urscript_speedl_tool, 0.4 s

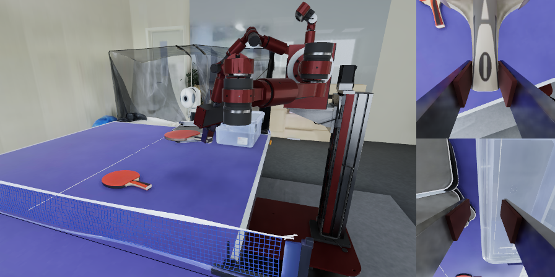R 105 267 1636, 7 100 -3, 92 -8 -38, 41. L -4 264 881, -22 96 19, 65 0 76, 30. Camera 482, 0 29 96, 100 0 0

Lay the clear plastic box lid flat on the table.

speedl(in_tool([0.004, 0.000, 0.008, 0.00, 0.00, 0.00]), a=5) # right
rq_move(144) # right
speedl(in_tool([0.000, 0.000, 0.000, 0.00, 0.00, 0.00]), a=5) # left
rq_move(255) # left
